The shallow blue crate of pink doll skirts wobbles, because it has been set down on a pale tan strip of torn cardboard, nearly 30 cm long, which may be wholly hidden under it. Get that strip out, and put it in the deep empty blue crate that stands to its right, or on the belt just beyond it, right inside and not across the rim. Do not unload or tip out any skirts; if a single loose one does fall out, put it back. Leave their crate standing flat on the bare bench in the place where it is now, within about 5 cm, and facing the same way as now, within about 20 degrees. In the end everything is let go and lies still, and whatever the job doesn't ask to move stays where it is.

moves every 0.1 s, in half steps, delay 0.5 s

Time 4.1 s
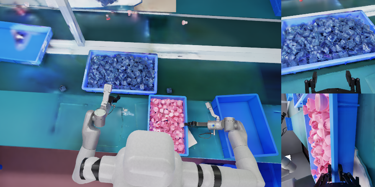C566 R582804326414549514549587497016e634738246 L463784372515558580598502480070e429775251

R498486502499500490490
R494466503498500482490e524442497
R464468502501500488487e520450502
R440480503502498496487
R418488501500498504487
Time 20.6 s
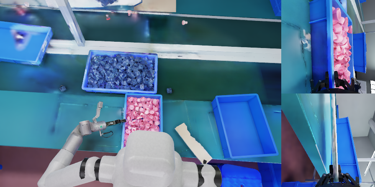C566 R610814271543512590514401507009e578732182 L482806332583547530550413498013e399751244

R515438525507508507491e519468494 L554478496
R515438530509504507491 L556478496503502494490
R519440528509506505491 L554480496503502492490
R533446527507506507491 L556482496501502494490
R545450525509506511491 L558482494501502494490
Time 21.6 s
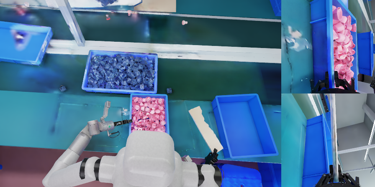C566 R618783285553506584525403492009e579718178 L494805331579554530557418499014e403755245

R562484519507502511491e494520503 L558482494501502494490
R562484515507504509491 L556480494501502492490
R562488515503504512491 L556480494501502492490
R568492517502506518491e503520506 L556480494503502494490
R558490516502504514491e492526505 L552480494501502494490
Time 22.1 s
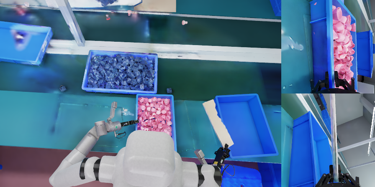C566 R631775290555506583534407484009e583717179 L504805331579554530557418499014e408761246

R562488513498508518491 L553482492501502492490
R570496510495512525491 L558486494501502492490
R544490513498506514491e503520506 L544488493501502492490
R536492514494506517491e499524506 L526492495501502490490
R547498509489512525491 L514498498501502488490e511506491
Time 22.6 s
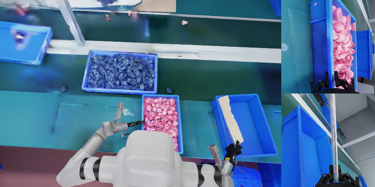C566 R647773294557510581545413480009e584721180 L514805330579554530557418499014e414766248

R547492511487512526491 L512496497501500490532e511506491
R540494514485510526491 L512490497499500492532
R534494512485510526491e538522520 L510492495500500496527
R532494513485510526491e543524525 L504500498500500500509
R532494513487512526491 L481488492
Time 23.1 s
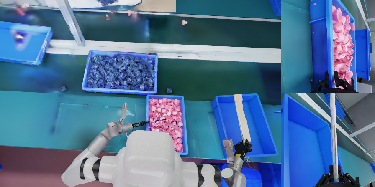C566 R661774296561527575559422480009e586725182 L521806329581551530554416498013e418769248

R534494512485512526491 L460476486
R533496510485510524491 L450470485
R531494511486508520491 L456470487
R523498508490506515491 L465474490
R519498508493506513491 L471478493
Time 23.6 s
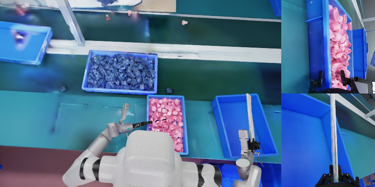C566 R670775296558553561576437483009e596728186 L522804328583548530551414498044e419769247

R515500504495504511491 L479480496
R513498505495504509491 L483482496
R510500503495504507491 L486486498
R509498505496502504491 L488488497
R506500503499502506491 L488488497
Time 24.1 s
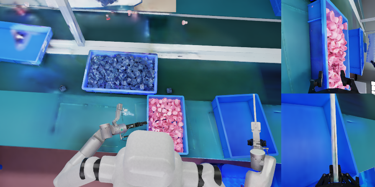C566 R676775297551571549585450483009e610728193 L513797325583548530550414498044e411763243

R506500501497502506491 L490488497
R508500501497502506491e519478508 L490490497
R506500501e517476504 L492492499
R506500497 L494496499
R502502500
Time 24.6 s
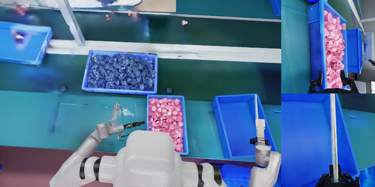C566 R678775298548576544588455482009e615727197 L510793325583548530551414498044e408760242

hold
hold
hold
hold
hold
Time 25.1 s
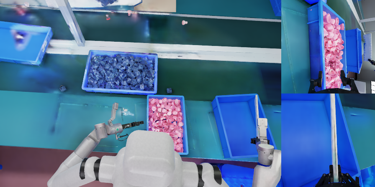C566 R679775298546578542589458482009e618724198 L508791324583548530551414498044e407759242

R500530500
R498560500
R498560496
R498558496
R498566498
R496560496
R498552496
R500546498
R498544496
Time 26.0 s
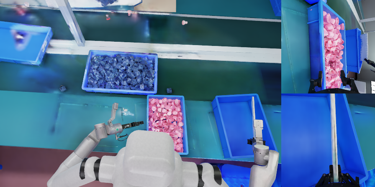C566 R679785299545578542589458482009e618727199 L508791324583548530551414498044e407758241

R498534498
R500524498
R500518498
R502516498
R502518498
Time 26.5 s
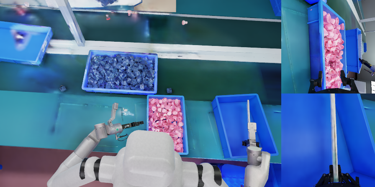C566 R679798298545578542589458482009e617730200 L508791324583548530551414498044e407758241

R502516498
R500516498
R500516498
R500512498
R502504498
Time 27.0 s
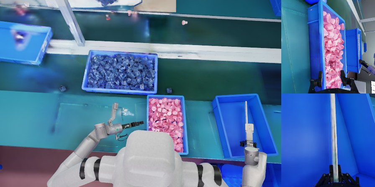C566 R678804298545578542589458482009e617732201 L508791324582548530551414498044e407758241

hold
hold
hold
R502500498498502500540
R500500498498502500540
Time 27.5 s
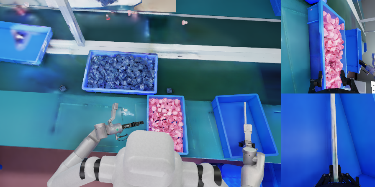C566 R678807298545579542589458482009e617733202 L508791324582548530551414498044e407758241

R500498500500500500540
R498498500500500500520
R487482489500500500507
R476464481
R473446475
R473438473
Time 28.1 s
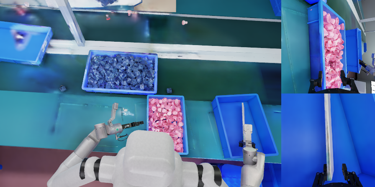C566 R679807298546579542589458482042e616733201 L508791324582548530551414498044e407758241

R482418480
R486404485
R493394491
R493394491
R495436494
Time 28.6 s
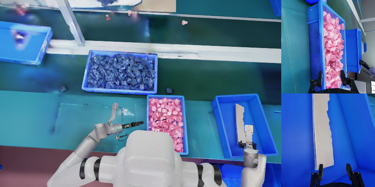C566 R675799295546578542589458482055e613730197 L508791324582548530551414498044e407758241

R498480498
R498502498
hold
hold
hold
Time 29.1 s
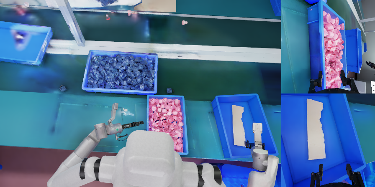C566 R672775292546579542589458482055e611723192 L508791324583548530551414498044e407758241

hold
hold
hold
hold
hold
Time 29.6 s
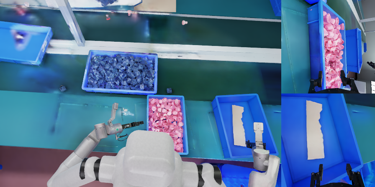C566 R672774292546578542589458482055e611723192 L508791324583548530551414498044e407758241

hold
hold
hold
hold
hold
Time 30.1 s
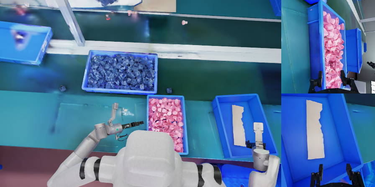C566 R672774292546579542589458482055e611723192 L508791324583548530551414498044e407758241

done
